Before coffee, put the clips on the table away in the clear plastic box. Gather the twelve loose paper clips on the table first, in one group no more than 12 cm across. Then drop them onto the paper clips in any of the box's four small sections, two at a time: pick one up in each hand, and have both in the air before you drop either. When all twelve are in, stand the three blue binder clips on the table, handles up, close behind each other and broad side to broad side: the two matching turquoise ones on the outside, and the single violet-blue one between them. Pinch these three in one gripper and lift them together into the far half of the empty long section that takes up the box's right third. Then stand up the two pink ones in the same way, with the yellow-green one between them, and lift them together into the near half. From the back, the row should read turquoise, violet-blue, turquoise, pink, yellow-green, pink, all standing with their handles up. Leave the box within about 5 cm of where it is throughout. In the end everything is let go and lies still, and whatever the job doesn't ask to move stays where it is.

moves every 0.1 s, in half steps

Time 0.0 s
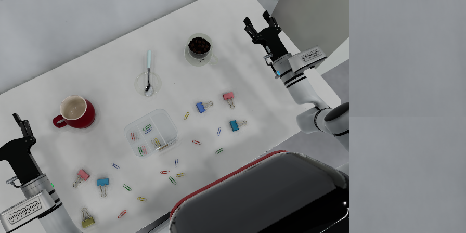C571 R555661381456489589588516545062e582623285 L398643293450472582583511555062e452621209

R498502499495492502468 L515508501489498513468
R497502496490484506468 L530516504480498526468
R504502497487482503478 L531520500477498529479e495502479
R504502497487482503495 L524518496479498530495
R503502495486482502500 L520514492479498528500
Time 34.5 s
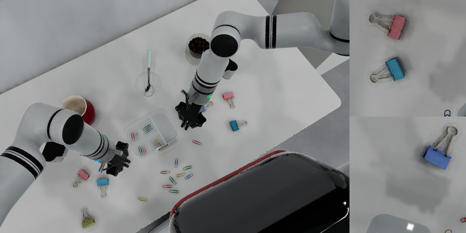C571 R504689303480594473579499439006e571593320 L463689277520598494529500596006e430586236

R499496462501512503494 L527500500500482500495
R498496445500520500494 L538498504500468500495
R499496453499510502494 L533500501501480498495
R496498458501510503494 L530502502503480499495
R497500443502520501494 L539502502500468500495
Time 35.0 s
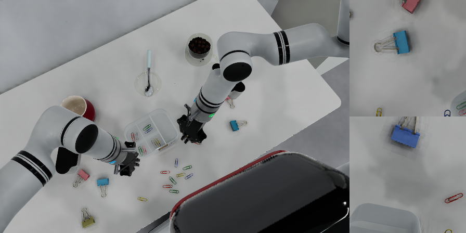C571 R504688292476594477569500427006e574595319 L471688278521598499505500600006e430586236

R498498450499512502494 L533500501500482500495
R495500451499510502494 L532504503500482500495
R495504442500520500494 L540506504500468500495
R496502445499510502494 L536504500501480498495
R496508449501510503494 L535508502503482499495
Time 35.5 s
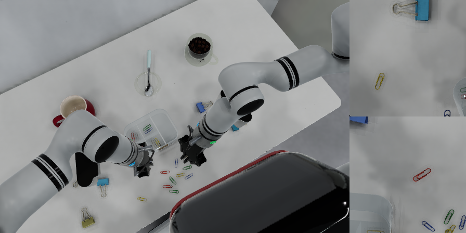C571 R503689280472594481559500419006e574601315 L479689278520598503483500599006e432588238

R497514443500520500494 L538512504502470501495
R496508445497512501494 L536510500500482500495e514506512
R495518453499512502494 L533516501500480500495e519510512
R497532447500518500494 L536522504500466500495
R498538441497514501494 L541534503501466498495
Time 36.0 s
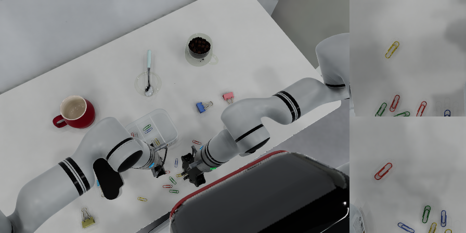C571 R503695268470594485546500411006e574611307 L487693279518598509457500590006e437592240

R494540459499510502494 L536542500501466498495
R496536480500508500494 L521548499500476500495
R496526487 L514546498500490500495
R496516496 L507530499
R499510497 L506516496
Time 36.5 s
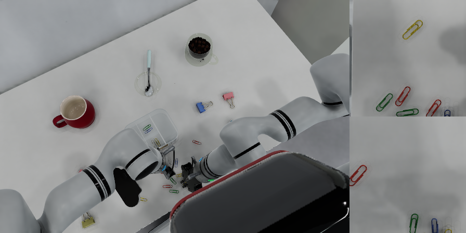C571 R503702264469594486542500409006e574616301 L491702279517598512444500583006e442598239

R497502496499500502514 L503506499501500498514
R499498497499500502507 L501502498500500500508
R498494499500500500505 L498496499500500500506
R500492500 L500494500
R500478500e505502498 L499478502
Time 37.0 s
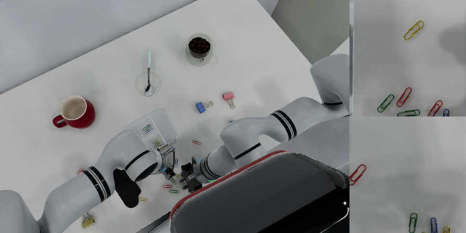C571 R503702264469594486542501409014e574616301 L491702279517598512444500583014e442599239

R498464499e504498502 L501464503
R501456498 L498454504
R500452500 L497452501
R501470503 L497470501
R501490503 L496490503
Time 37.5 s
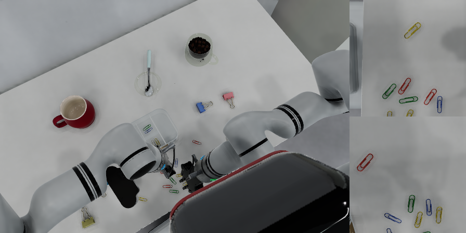C571 R503692264469594486542500409014e574615302 L491693279517598512444500583014e438594239

hold
hold
hold
R505500522500514500508 L490500484500516496508
R510500543500528500508 L478500467501530494508
R517504555500536500506 L467504454500532496506
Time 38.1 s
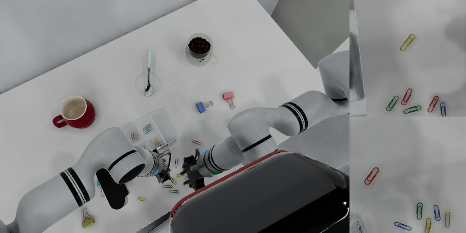C571 R504692269467594490530500405021e577615302 L488692275521597509458500591021e434592236

R519504556500536500500 L469504455501534494500
R519504556500536500500 L469502455499534493500
R517502555500536500500 L467502454499532493500
R519502556500536500500 L469502455501532494500
R518502554500536500500 L471504454501532494500
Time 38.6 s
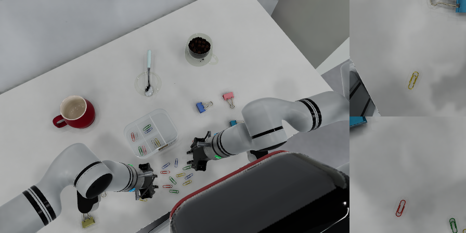C571 R508692283465594501498500400021e586615299 L481693264529596502491500600022e426589229

R513504533501522498500 L482502473500518496500
R509502527501518498500 L483502476497514496500
R507502530500520500500 L484502474500520496500e490506475
R510502530500520500500 L480504472499518497500e489510472
R508502520498514499500 L488502479499510497500
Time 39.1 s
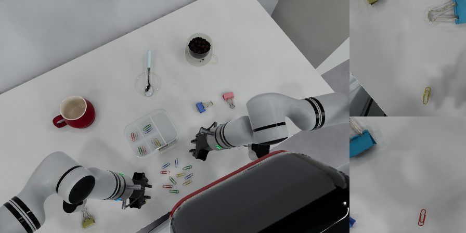C571 R510693290466594506481500402021e589616297 L478693258531595497508500600022e423589224

R506502519500512500500 L490502484499508497500
R507502517500510500500 L491502487499510497500
R505502516500510500500 L491502487499508497500
R505502516500510500500 L491500487499508497500
R506502514500510500500 L491502487501508498500
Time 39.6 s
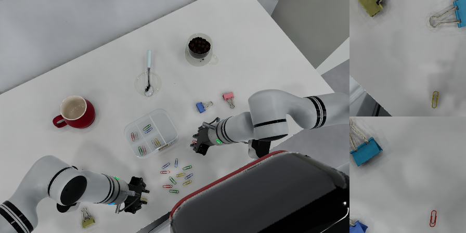C571 R511693295467594509472500404021e590616296 L475693255533594494518500598022e422588221

R506502514501510498500 L491502487500508500500
R504502511501508498500 L495502488498506499500
L497500492e500508491
Le500510491
hold
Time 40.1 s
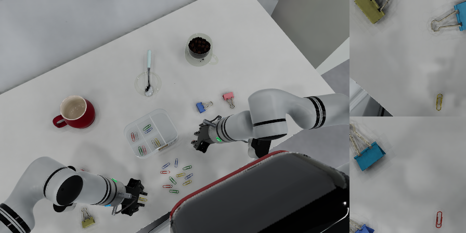C571 R512693296468594511468500405021e590617295 L474693253533594492521500598022e421589220

L501504498
hold
hold
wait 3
R502522501 L500520500
R502542501 L500542500
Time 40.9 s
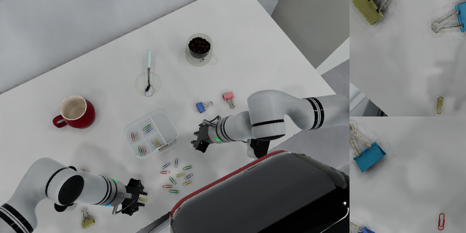C571 R512696297468594512467501405021e590617294 L474696254533594493522500598022e422590220

R501544498 L504544497
R497534496 L505534498
R497520496 L503520499
R499510497 L502512496
R497506496499498502495 L501508498500500500495
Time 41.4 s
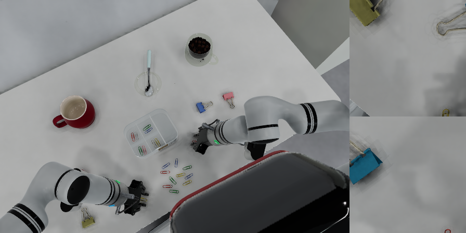C571 R512702297468594511467500405021e590618292 L474702253533594493521500598021e425595220

R499506497499498502495 L501508498500500500495
R501506498500498500493 L501506498500500500493e504512491
R501506498500498500495 L502506496500500500495e504514491
R501506498498500499493 L502506496500500500493
R502506496499500497495 L502506496500500500495
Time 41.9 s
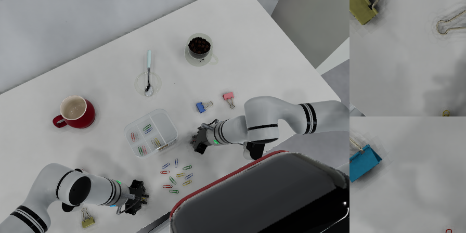C571 R511703297467594511468500405011e591618292 L475703254534594493521500598012e425597219

R503506495499500497489 L500504496500500500489
R503504495498498499492 L497504496499500502492
R504482496498498499494 L497482496499500502495
R504460496498500499494 L497460496499502502495
R499436502502500501494 L497436501500502500495
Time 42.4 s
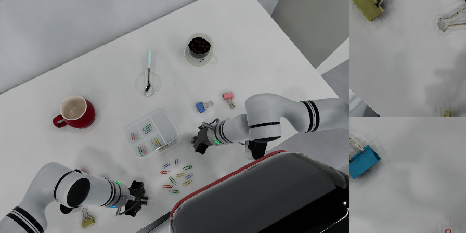C571 R511698296468594511468499405006e590618294 L475698253534594493521500598006e424594219

R501426503 L496424503
R502454501 L495452502
R502486501 L493484501
hold
hold
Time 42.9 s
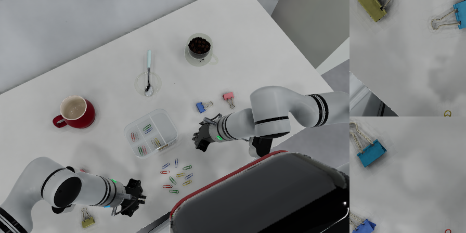C571 R511690297467594511468500405006e590617296 L475690253533594493521500598006e421589218

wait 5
R496504494 L509504509500484500495
R493508487 L516508517500468500495
R487508482 L521510520501464498495
R484508479 L522508518501464498495
R480506472500502500494 L523506521502462501495
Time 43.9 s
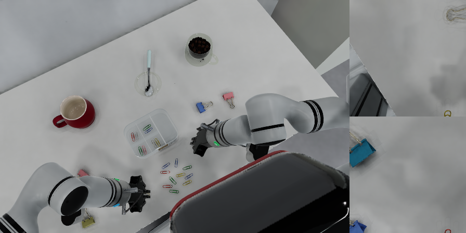C571 R509692293468594511468500405006e587618294 L478692257534594502491501600006e422592216

R478506469 L524504523502462501495
R474506467 L524504523503464499495
R474506467499502502494 L522504522501464498495
R476510468 L523504521501464498495e513520500
R478514469 L525506521501464498495e515522501
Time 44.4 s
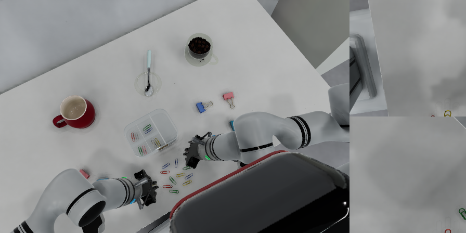C571 R504694285468594512467500406006e581622290 L483693263531594514457500590006e425598215

R483518476e477504497 L524508519502466501495
R483520480500502500494e479502503 L524510519500464500495
R487520491 L524512519501464498495
R488518492 L522516518501462498495
R492518494 L518522513501462498495
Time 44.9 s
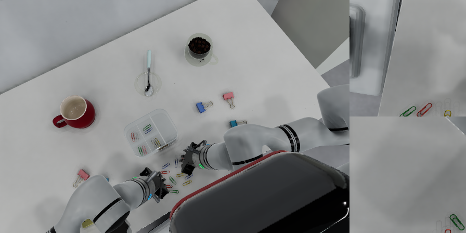C571 R502699282468594512466501406006e578623289 L487695267525594523432500573006e431606213

R496516496 L516524513501464498495
R497512496e494494513 L510530507500472500495e530528493
R496510498e494492517 L509532504500480500495e524520496
R498508504 L506522501500492500495
R499508502 L504512500
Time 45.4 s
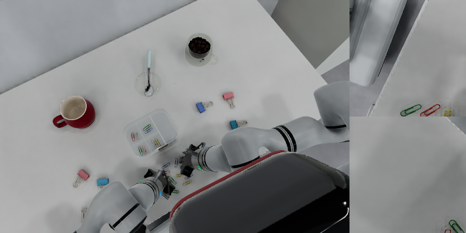C571 R502702281468594512466500406006e577622290 L489702269520594528418500557006e437612211

R499504502500502500514 L501504498500500500514
R499500502499502502507 L499502497500498500508
R500496500499500502505e494492517 L501498498500498500505
R500494500e492490521 L501496498
R498478504500498500504 L500480500500500500504
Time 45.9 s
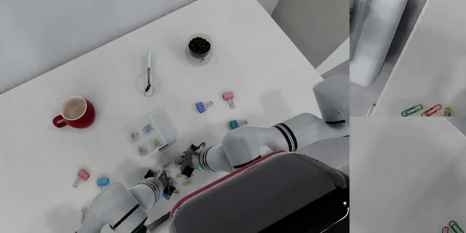C571 R502701281468594511465499406014e576621293 L489701269520594528417500556014e437612211

R499464502 L500464500500500500505
R499454502 L499454502
R499452502 L497452501
R499472502 L497472501
R499492502 L497492501
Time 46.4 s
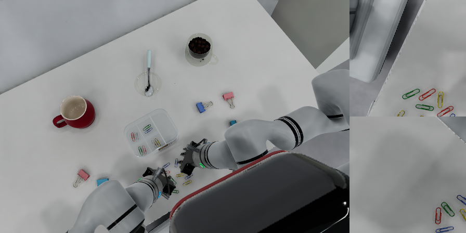C571 R501692281468594511466499406017e575620295 L489692269520594528418500557018e435610213

Le495494506
hold
hold
hold
hold
R503500495500486500500 L502502505500506500500
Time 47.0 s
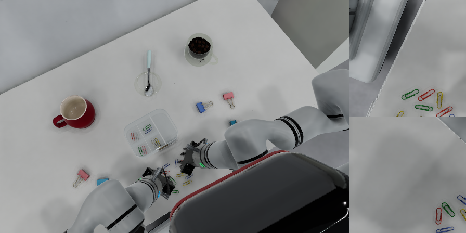C571 R502692281468594511467499405017e575619296 L489692269520594528418500557018e434609214

R506500487500472500500 L504502511500512500500
R507502486502466501500 L503500517500514500500
R507502486502466501500 L502500519500514500500
R505500485500466500500 L502500519502514501500
R505500485500464500500 L502500519502514501500
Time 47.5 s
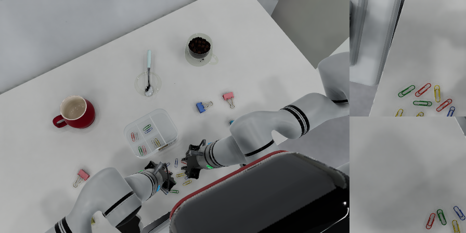C571 R503692277466594502493500400017e577615302 L490692272523594526425500567018e433606218

R507500486500464500500 L502500519500514500500
R507502486500466500500 L502500519500514500500
R506502487500466500500 L504500520500514500500
R506502487500466500500 L504500520500514500500
R504500496500480500500 L502498514500508500500
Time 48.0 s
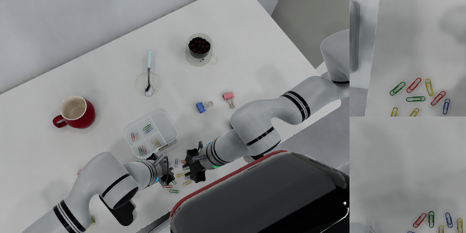C571 R505693273467594491527500404017e576608309 L491693276526594522436500576018e433603224

R504500493500482500500 L504498511500508500500
R505502489500476500500e499492506 L504500511500510500500
R504502491500480500500e500496504 L504500513501508498500
R504502491500480500500 L504500513501508498500
R504502487500474500500 L504500513500510500500e500484522
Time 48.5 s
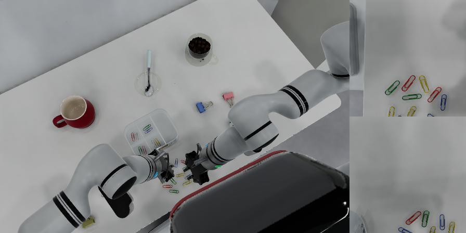C571 R506693270470594484545500411017e575606311 L492693279528594520442500582018e434602226

R504500493500478500500 L503498513500508500500e501484521
R501500498500490500500 L501498507
Re504504496 L496500503
Re505508494
R502502496
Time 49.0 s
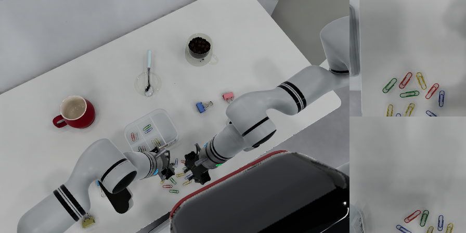C571 R506693270471594483551500414017e574605312 L492693280529594519444500583018e434601229

R500500496
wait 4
R498522499 L498522499500490500500
R497542496 L497542501500480500500
R499544497 L502544496500486500500
R498534495 L505536498500494500500
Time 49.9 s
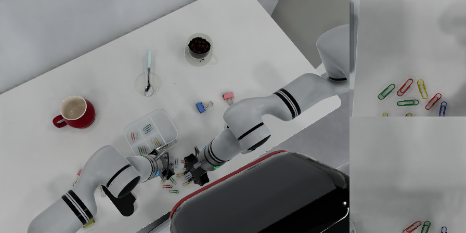C571 R506699270471594483552500414017e574607310 L491699280526594521437500578018e436604227

R499520497e512520481 L505522498
R499510497e513518482 L504512497
R499506497 L503506499
R500506500 L501506498
R497504501500500500496 L503506499500500500495
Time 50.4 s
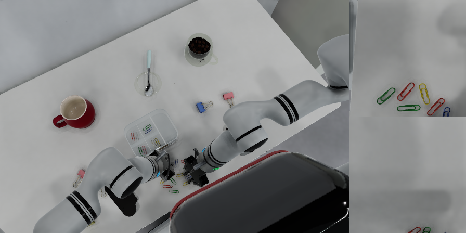C571 R506702269471594482552500414017e576610307 L491702280526594522436500577018e437605226

R497504501 L503506499500500500495
R499506502500500500493e508510488 L503506499501500498492
R502506501500500500495e509510487 L503504499501500498495
R504506500500502500488 L502504496500500500489e499496506
R504504500501502498491 L501502498500500500492e499494506
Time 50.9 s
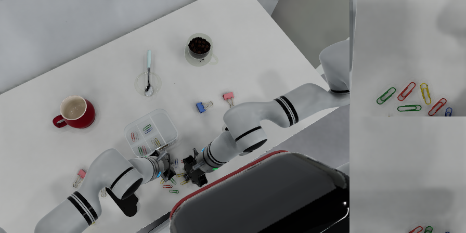C571 R505703269470594482552501414006e577611306 L492703280527594522436500577006e437605227

R504482502501500498494 L499480497499502502495
R504460502499500497494 L499458497499500502495
R500436504500500500494 L501434503500500500495
R502428505 L499426502
R502456505 L496452503
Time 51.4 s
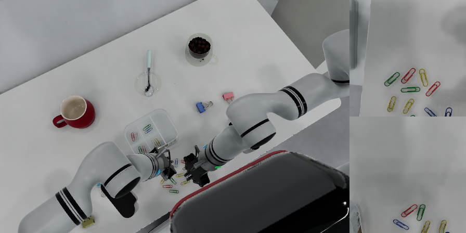C571 R505691269470594482551500414006e576608309 L492691280526594522436500577006e434600229

R502486505 L497484501e490484506
R504500504
hold
hold
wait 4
R478500522 L479500519
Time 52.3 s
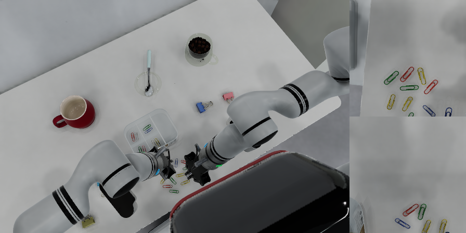C571 R505690270471594482552500414006e575607310 L492690280526594521437500577006e433598230

R456500543500502500494 L459500538500496500495
R459500542 L458500539502494501495
R462500537500504500494 L462500535
R454500542 L456500543500496500495
R444498550 L445498553500492500495
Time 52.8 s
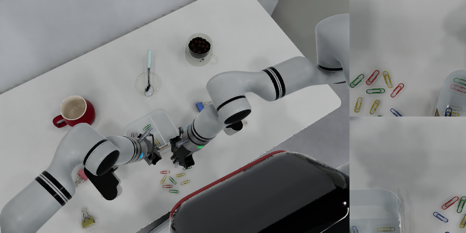C571 R495690281471594483550500413006e569604313 L481690290526594522435500576006e432595232

R463498529 L466500532
R466498528499504502494 L470500530
R465500530 L468500533500496500495e502484514
R461500534 L464498536502494501495e503484517
R468500524 L471498528
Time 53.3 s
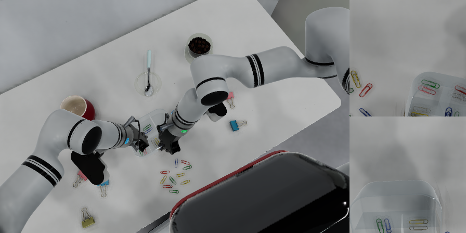C571 R486690290470594484548500412006e562601314 L473690298525594523433500574006e432592235

R477500515 L478500518
R480500513500502500494 L485500517501496498495
R482500509 L490500515
R484498510 L488500514
R487500507 L492498512
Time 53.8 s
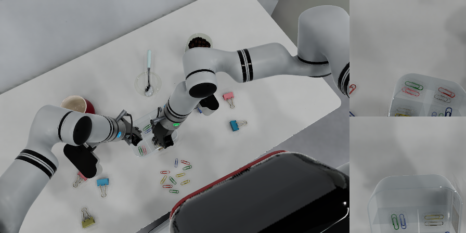C571 R482690294470594484547501412006e559600314 L468690301525594524431500573006e433592236

R487500507 L493500510
R488500505 L493500510
R488500505498502499494 L494500508
R492498503498502499514 L497498505500498500514
R496496498500500500512 L501496503500498500513
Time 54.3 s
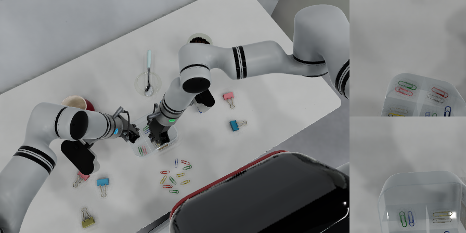C571 R480690296470594484547500411012e557600314 L467690303525594524431500572012e434592237

R502498496500500500510 L502496501500500500510
hold
hold
hold
hold
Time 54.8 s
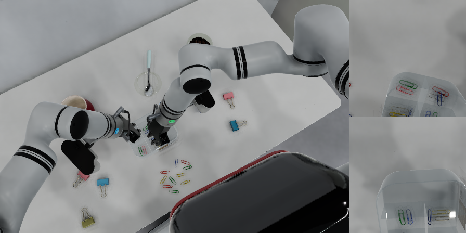C571 R480690295469594484547500412017e557600314 L467690303525594524431500572018e433592236

hold
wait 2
R515498479 L514498476500496500500
R532494458 L529494452500492500500
R543496445500502500500 L535500435497492501500
R543500450 L531502437499490502500
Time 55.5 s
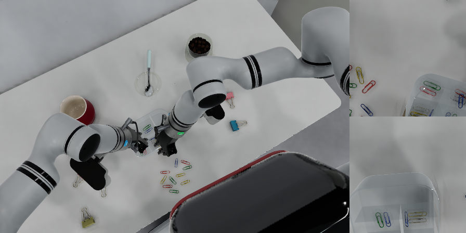C571 R486689287469594484545500411017e562602314 L473688294523594525426500567018e430592232

R537502453 L530502444500492500500
R537504453500502500500 L530506444500492500500
R541506449 L532510440499490502500
R537508447 L534510441499492502500e496514480
R530508453 L532510449500494500500e500516482
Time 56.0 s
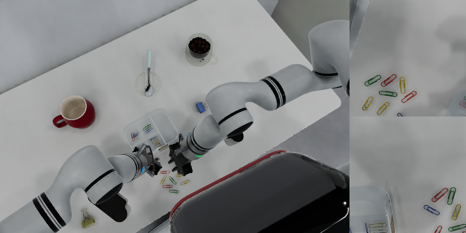C571 R496690275469594485544500410017e568606311 L481690281520594527420500560018e428595226

R525508459500502500500 L526510457500494500500
R522508464 L522512460
R515506470 L523510467498496499500
R511504479 L517508475
R509504482 L515508479501498498500
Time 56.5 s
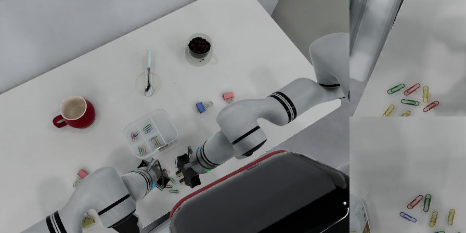C571 R501692268469594486543500410017e571610308 L486691274519594528418499557018e429599223

R508504484 L512508481
R508502484 L512508481498496499500
R505502485 L510506485
R505504485 L511506483
R505504485499502502500 L511506483
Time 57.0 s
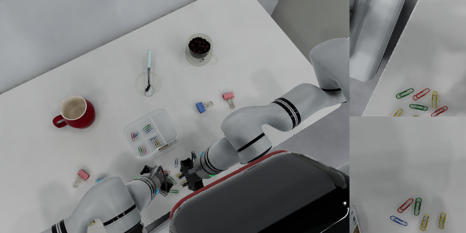C571 R503693266469594486542501409017e572611306 L488692270519594529417500555018e430602220

R504502487 L509506487498498499500e509520482
R502500492 L506504492e507516486
R500498496 L504502496
R499498497 L504500497
L504500497
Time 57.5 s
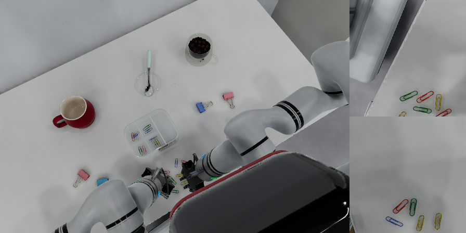C571 R503693265469594486542500409017e573613305 L488693269519594528416500555018e431604219

L504500497
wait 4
R492522498498502499500 L502522501
R486542497498506499500 L504544502
R491542496 L501546498
R495534493 L503536499
R497522496 L500522500
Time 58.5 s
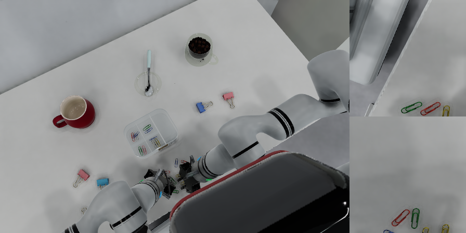C571 R502701265469594486539500408017e573615302 L489701269519594528416500555018e434607217

R497510496 L500512500e510514485
R496504498 L499508502e508514484
R500506500e504510487 L498508499
R501506498500500500496e507510486 L498506499502500501496
R501506498 L497504501
